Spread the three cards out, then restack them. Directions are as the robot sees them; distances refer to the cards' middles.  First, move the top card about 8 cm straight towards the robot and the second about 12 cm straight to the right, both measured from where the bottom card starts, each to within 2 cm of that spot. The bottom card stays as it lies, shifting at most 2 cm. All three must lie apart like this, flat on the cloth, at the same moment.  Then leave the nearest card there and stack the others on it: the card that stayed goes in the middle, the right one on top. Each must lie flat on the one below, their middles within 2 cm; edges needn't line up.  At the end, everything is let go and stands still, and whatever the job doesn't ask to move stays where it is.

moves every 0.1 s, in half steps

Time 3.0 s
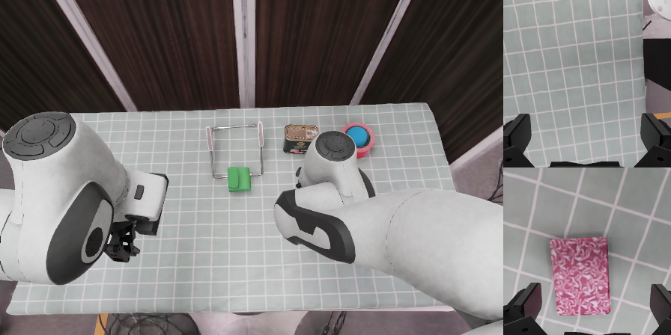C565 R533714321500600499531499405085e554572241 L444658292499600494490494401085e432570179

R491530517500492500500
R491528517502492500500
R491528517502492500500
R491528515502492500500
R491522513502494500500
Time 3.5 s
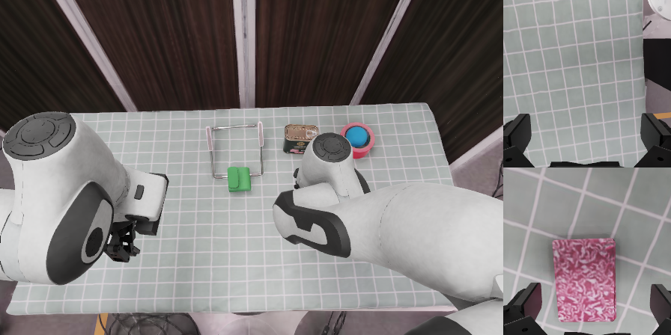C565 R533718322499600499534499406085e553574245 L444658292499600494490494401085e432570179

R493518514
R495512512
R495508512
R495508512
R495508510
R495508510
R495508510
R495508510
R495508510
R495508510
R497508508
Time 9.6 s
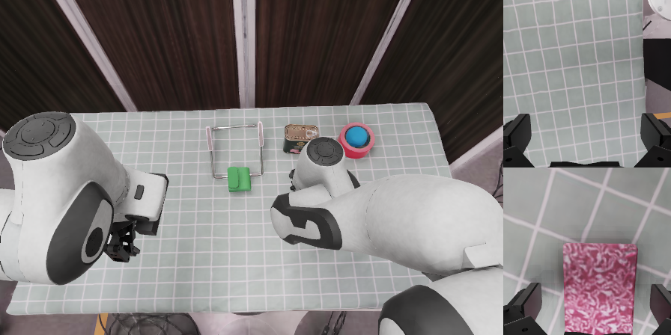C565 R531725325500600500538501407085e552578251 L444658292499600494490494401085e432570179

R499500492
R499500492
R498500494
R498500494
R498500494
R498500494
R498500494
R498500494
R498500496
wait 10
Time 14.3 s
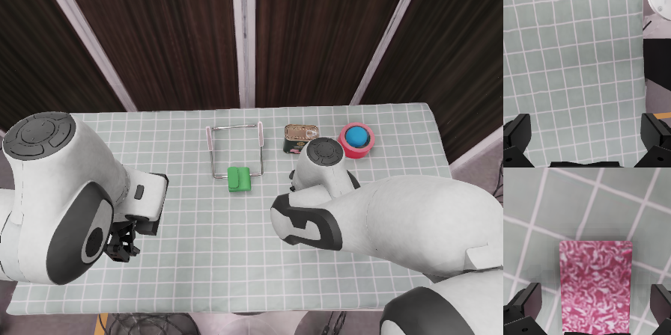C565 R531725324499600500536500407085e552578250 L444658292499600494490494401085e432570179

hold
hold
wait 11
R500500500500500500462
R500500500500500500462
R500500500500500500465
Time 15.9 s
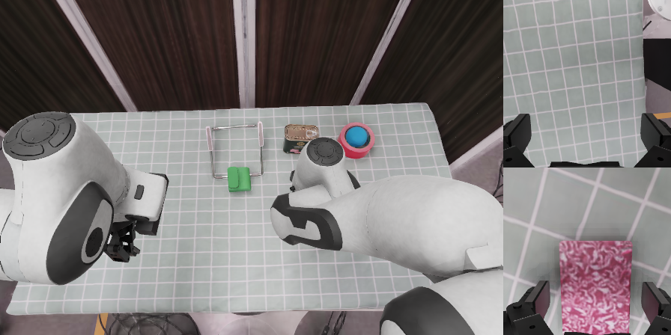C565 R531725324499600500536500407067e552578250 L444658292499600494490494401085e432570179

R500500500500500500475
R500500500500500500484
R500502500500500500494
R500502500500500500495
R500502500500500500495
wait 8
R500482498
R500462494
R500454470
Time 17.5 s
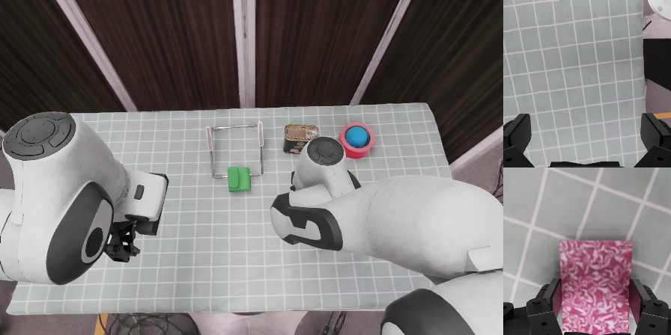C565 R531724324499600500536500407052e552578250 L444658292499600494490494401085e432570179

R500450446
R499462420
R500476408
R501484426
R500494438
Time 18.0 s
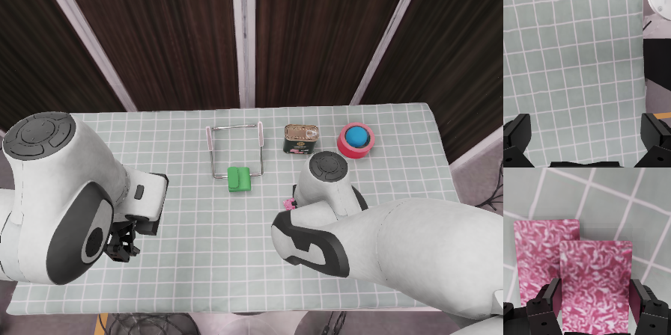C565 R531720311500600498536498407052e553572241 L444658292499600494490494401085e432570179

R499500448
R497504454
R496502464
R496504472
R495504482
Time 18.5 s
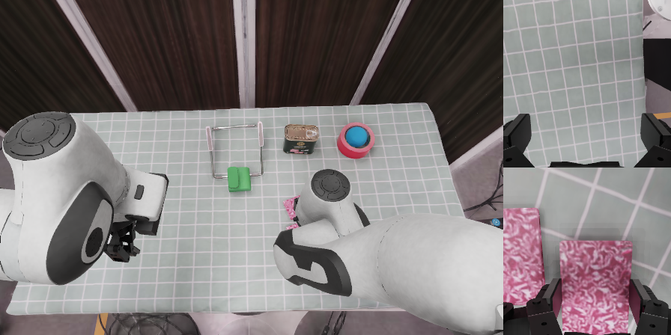C565 R532723304500600498536498407052e553571239 L444658292499600494490494401085e432570179

R495506486
R495506492
R494508498
R494510502
R496510504
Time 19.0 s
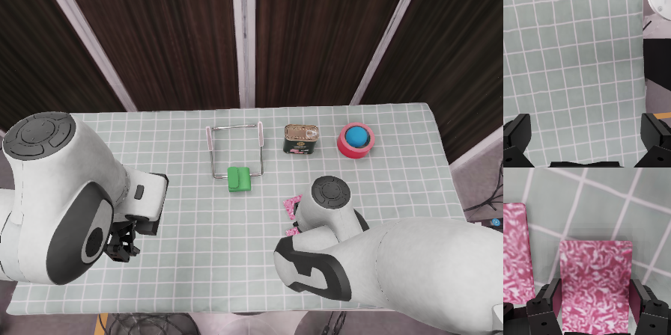C565 R531724302499600498536499407052e552571239 L444658292499600494490494401085e432570179

R496512506
R498512506
R498512506
R498512506
R497510508
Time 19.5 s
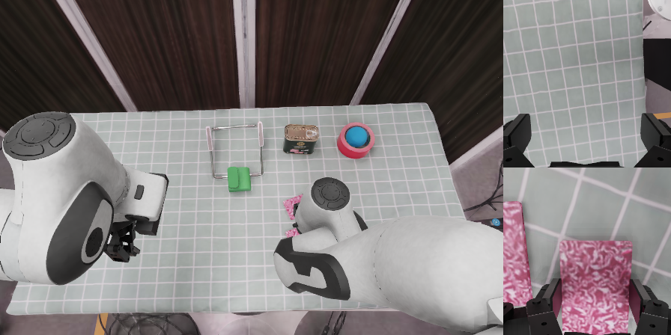C565 R531725301499600498536499407052e552572240 L444658292499600494490494401085e432570179

R497508508
R497506508
R497504508
R497504508
R498504506
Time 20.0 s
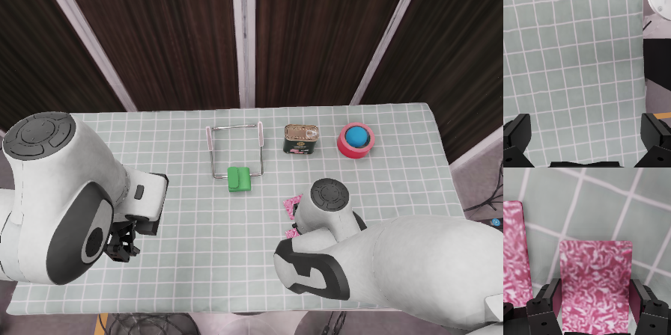C565 R531726302499600499536499407052e552572240 L444658292499600494490494401085e432570179

R500504506
R500504506
R500502504
R500502504
R500502504
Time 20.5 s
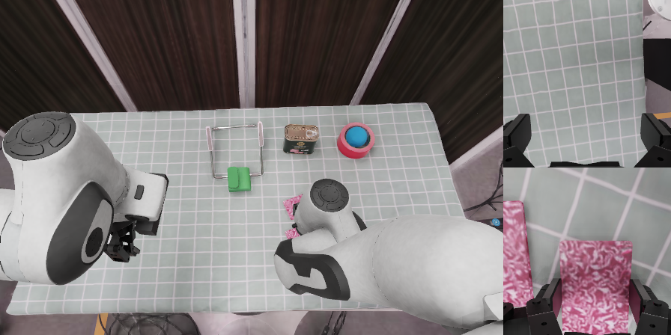C565 R531726302499600499536499407052e552572241 L444658292499600494490494401085e432570179

R500502504500500498533
R500500504500500498533
R500498504500500498531
R500496504500498500522
R499482512500498500513
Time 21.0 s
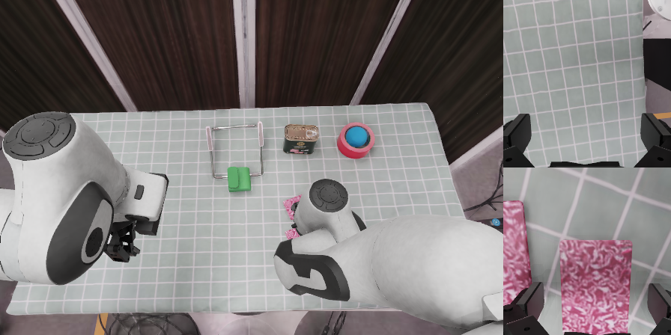C565 R531726302500600499536499407083e552572240 L444658292499600494490494401085e432570179

R501468522
R501462548
R502458568
R503468582
R505480582
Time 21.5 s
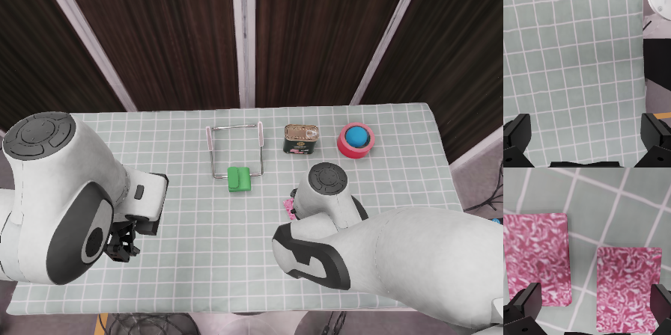C565 R531721311500600501535501407085e552572240 L444658292499600494490494401085e432570179

R504494568
R502510556
R503518546
R503520540
R504516536
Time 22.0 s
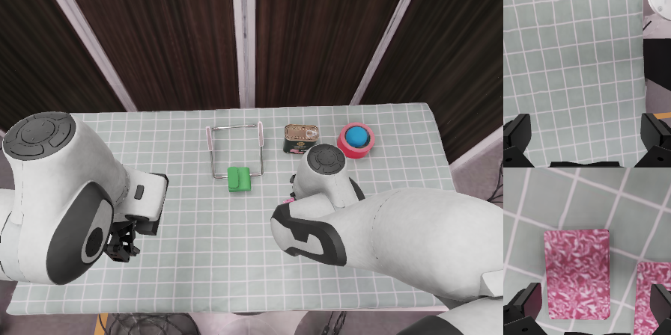C565 R531721320500600501535501406085e552575245 L444658292499600494490494401085e432570179

R504510528
R503510522
R503512518
R505512516
R505514514
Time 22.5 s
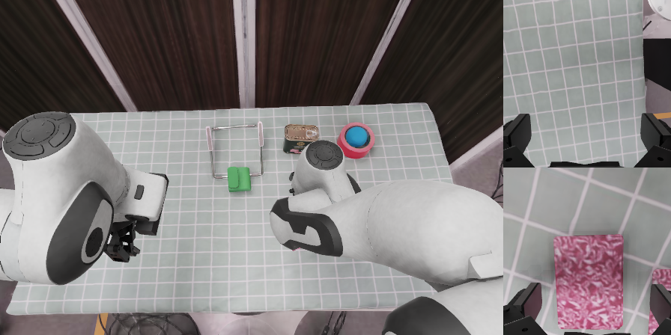C565 R531724322500600500535500406085e552577249 L444658292499600494490494401085e432570179

R505514512
R505510512
R503504512
R503500512
R503498512
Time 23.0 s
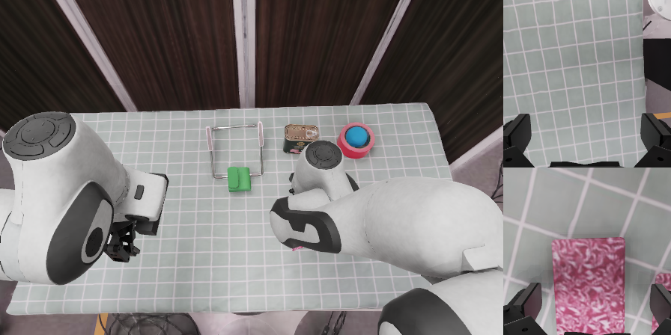C565 R531726322500600499535500406085e552578250 L444658292499600494490494401085e432570179

R503498512
R503498510
R503498510
R504500506
R504500506
R504500506
R504498506
R504498506
R504498506
R504498506
R504498506
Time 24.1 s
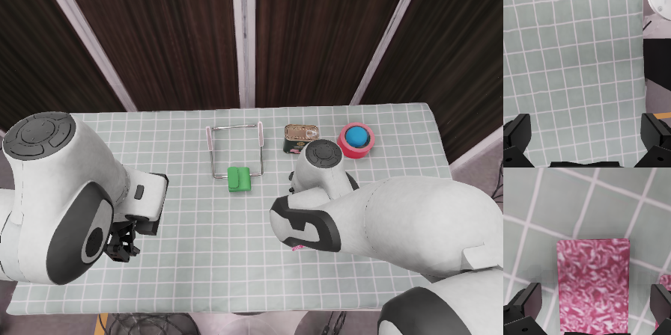C565 R531725323500600500536500407085e552578250 L444658292499600494490494401085e432570179

R504498504
hold
hold
hold
hold
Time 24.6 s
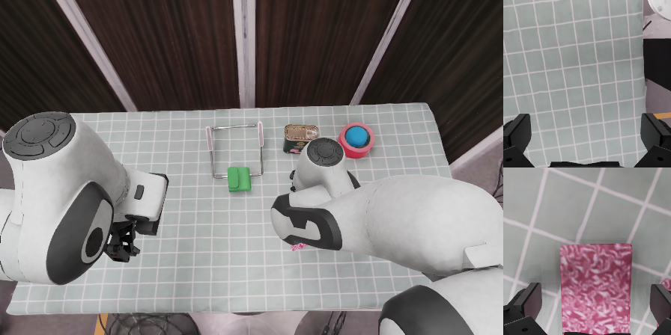C565 R531725324500600500536500407085e552578251 L444658292499600494490494401085e432570179

hold
R498500500500500500462
R498500500500500500462
R498500500500500500465
R498500500500500500475
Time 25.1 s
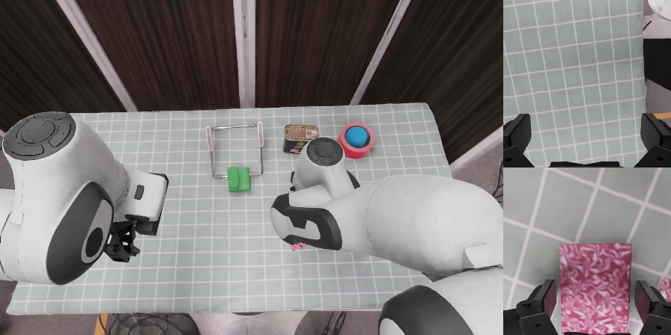C565 R531725324500600499537500407062e552578251 L444658292499600494490494401085e432570179

R498500500500500500484
R498502498500500500494
R500502498500500500495
R500502498500502500495
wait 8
R506482498
R510462499
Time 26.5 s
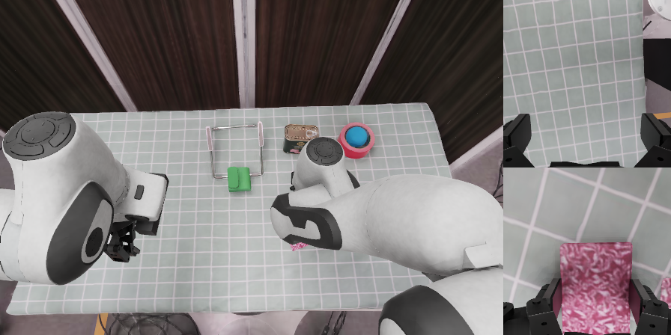C565 R531725324500600499536500407052e552578251 L444658292499600494490494401085e432570179

R540454501
R566450502
R568454500
R580466497
R585478491
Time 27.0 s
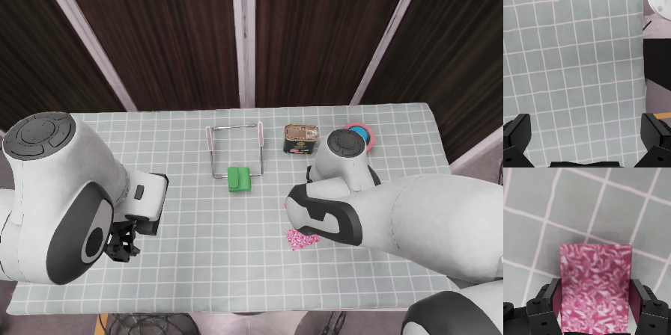C565 R541721326500600499534499406052e556576248 L444658292499600494490494401085e432570179

R579486489
R577492491500494502490
R569496492
R558496496
R548498497
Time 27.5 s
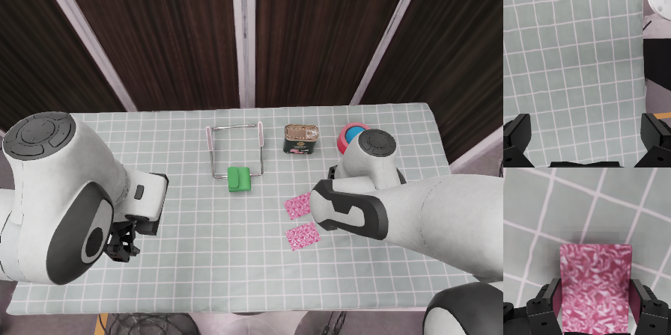C565 R557721325501600498535498407052e561576248 L444658292499600494490494401085e432570179

R530498498
R522504499
R516508499
R516510501
R514508503
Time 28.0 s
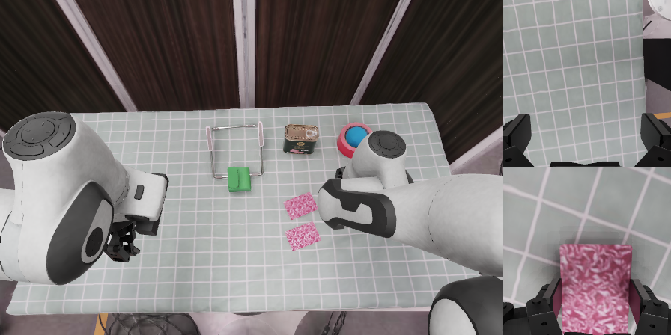C565 R561723325500600497536497407052e563576248 L444658292499600494490494401085e432570179

R510508505506498502490
R506508506506498502490
R502508506506498502490
R502508506
R502506506
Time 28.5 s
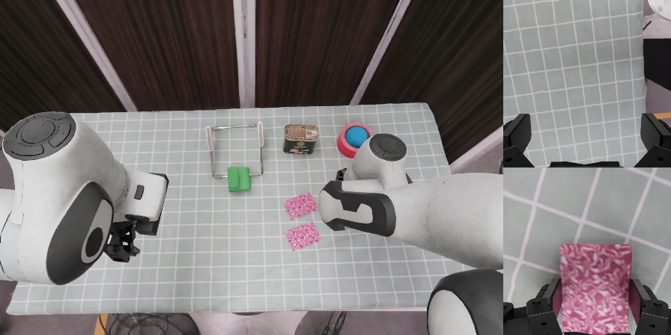C565 R562725324500600498536498407052e563577250 L444658292499600494490494401085e432570179

R502504506
R502502506
R502504506
R502504506
R502504506
R502504506
R502504506
R502504506
R502504506
R502504506
R502504506
R502504506504496500533
R502502506504496500533
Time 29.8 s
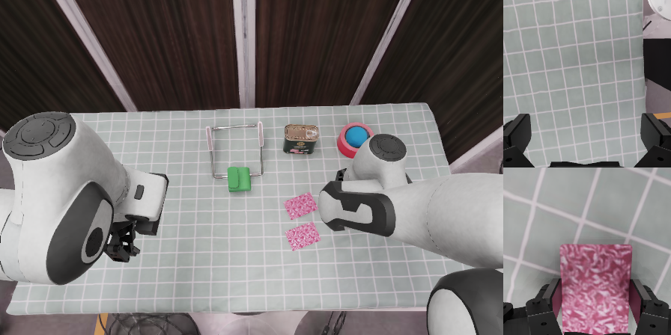C565 R562726324500600497536498407057e563578250 L444658292499600494490494401085e432570179

R502500506504496500532
R503496508504496500523
R490480507506496500514
R477464509506496500500
R447460507506496500500
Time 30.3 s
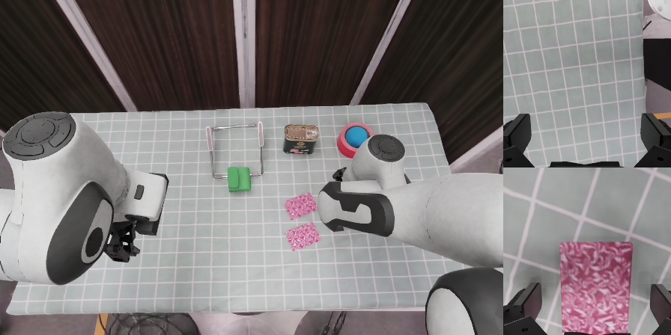C565 R561725324500600498536498407085e563578250 L444658292499600494490494401085e432570179

R422458503
R412462498
R404472492
R409480488
R417486487
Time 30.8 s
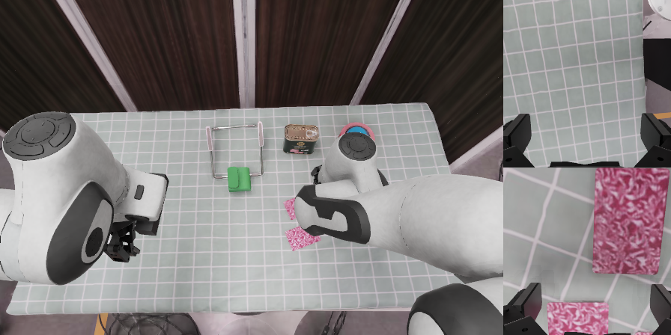C565 R544723325500600499538500407085e558576249 L444658292499600494490494401085e432570179

R443486490
R454492493
R462496494
R464498496
R464500498
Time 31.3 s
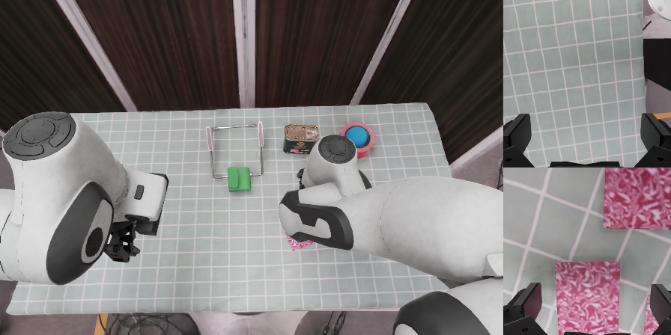C565 R536723324499600499537500407085e554577249 L444658292499600494490494401085e432570179

R468502500
R478500503
R484504505
R488506507
R486510507
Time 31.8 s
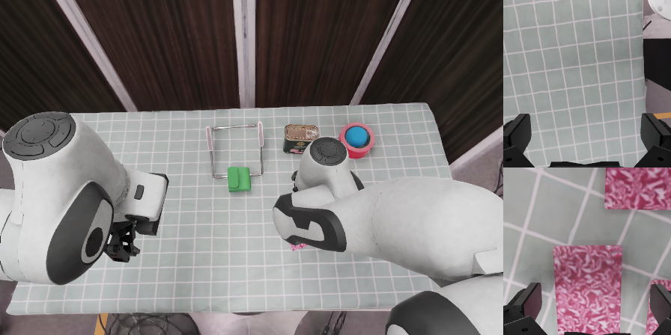C565 R532724322500600498537499407085e553577249 L444658292499600494490494401085e432570179

R487506509
R489508511
R491508511
R493504512
R493502512
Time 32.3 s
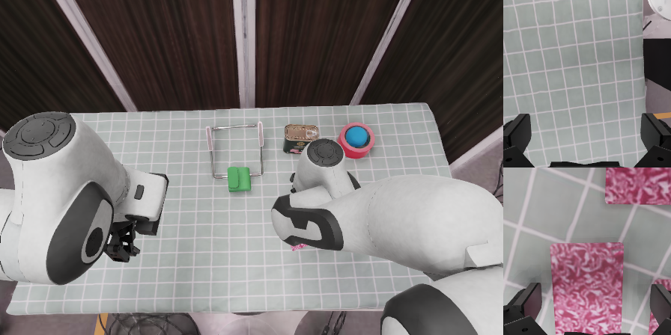C565 R532726322500600497537498407085e553578251 L444658292499600494490494401085e432570179

R493498512
R495496514
R495496514
R495496512
R495496512
R495496512
R495496512
R495496512
R495496512
R495496510
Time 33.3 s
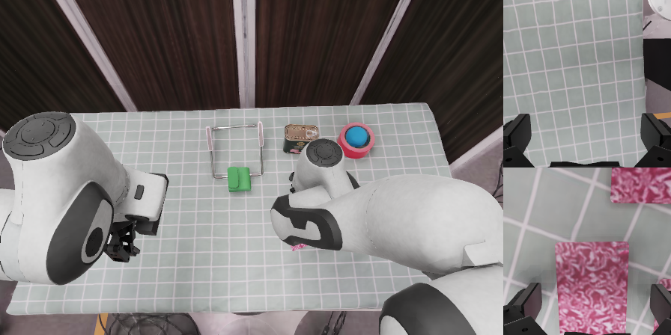C565 R531726323500600499537499407085e552578251 L444658292499600494490494401085e432570179

R498498506
hold
hold
hold
hold
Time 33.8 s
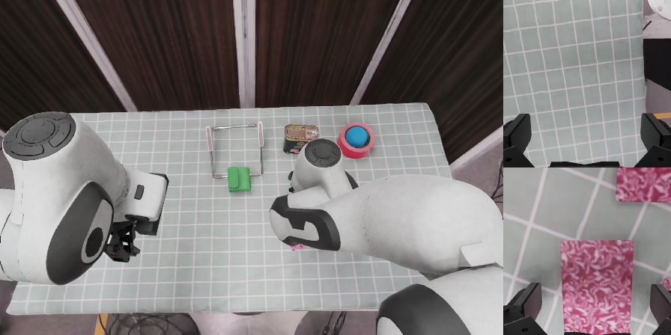C565 R531726324500600500537500407085e552579251 L444658292499600494490494401085e432570179

hold
hold
hold
hold
R500500500500500500462
R500500500500500500462
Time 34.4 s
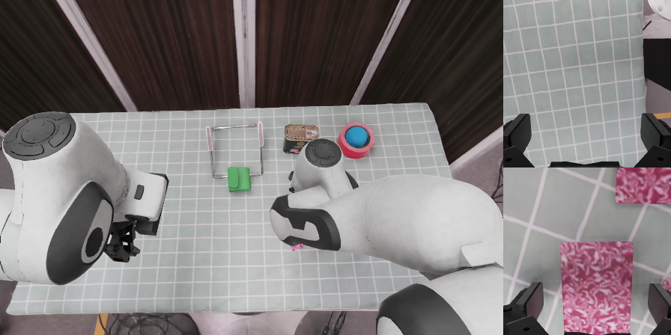C565 R531726324500600500537500407077e552578251 L444658292499600494490494401085e432570179

R500500500500500500465
R500500500500500500475
R500500500500500500484
R502502498498500500494
R502504496498500500495
R502502496498500500495
R502502496
R502502496
R502502496
R502502496
R502482494
R501462490
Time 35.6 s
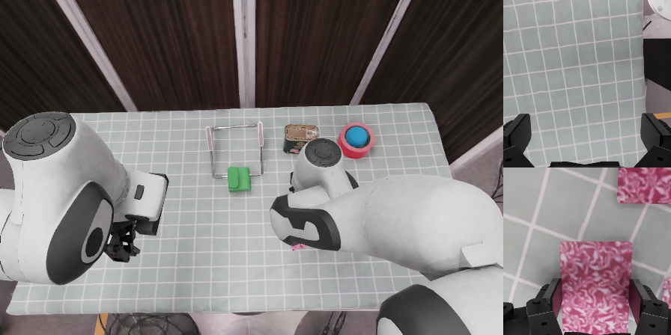C565 R531726324500600500537500407052e552578251 L444658292499600494490494401085e432570179

R502454464
R502446440
R500454412
R499464396498502502490
R500472412
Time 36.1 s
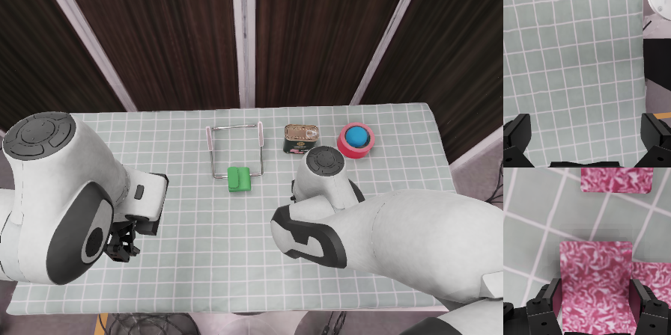C565 R531722317501600499538499407052e552574245 L444658292499600494490494401085e432570179

R499482424
R498490436
R498496440504504502490
R495496450
R495498458
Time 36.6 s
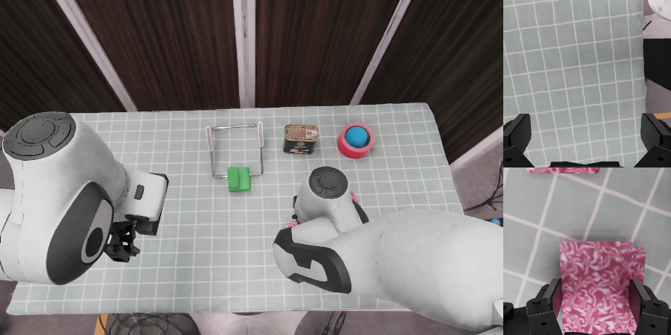C565 R532723306501600498537498407052e552571240 L444658292499600494490494401085e432570179

R496498468
R498500474
R497500480
R499502486
R499502490
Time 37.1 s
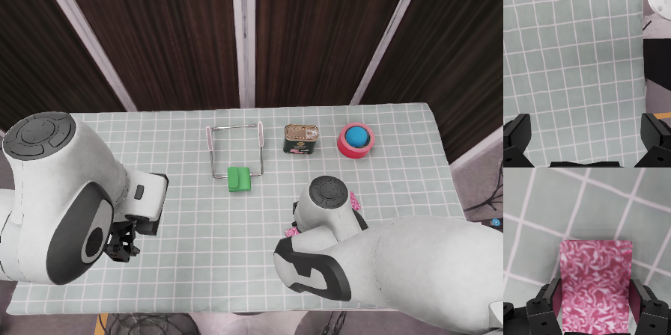C565 R531724302500600498536499407052e552571239 L444658292499600494490494401085e432570179

R498504494
R498506494
R498506494
R498506494
R500506496
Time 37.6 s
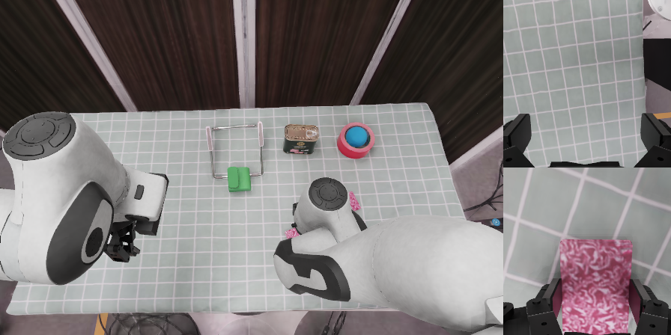C565 R531725302500600499536499407052e552572240 L444658292499600494490494401085e432570179

R500504496
R500504496
R500504496
R500504494
R500504494
R500504494
R500504494
R500504494
R500502494
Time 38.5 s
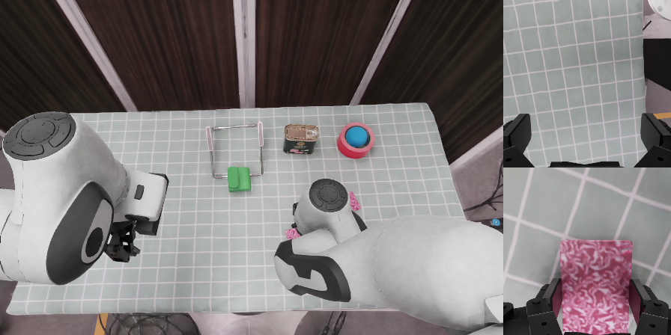C565 R531725302500600500536500407052e552572240 L444658292499600494490494401085e432570179

R500502494
R500502494
R500502494
R500502494500500500533
R500500494500500500533
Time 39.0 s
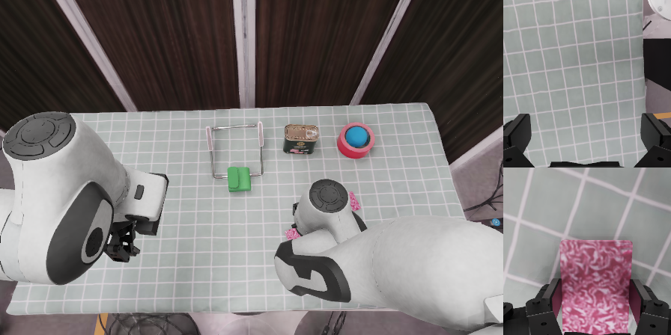C565 R531725302500600500536500407057e552572240 L444658292499600494490494401085e432570179

R500498494500500500532
R498494498500500500523
R511478511500500500513
R523464522
R546460539
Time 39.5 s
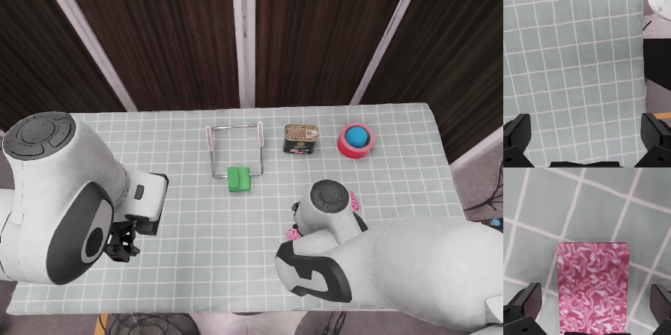C565 R532725302500600500536500407085e552572240 L444658292499600494490494401085e432570179

R567460552
R580464559
R567472548
R565482548
R563490550
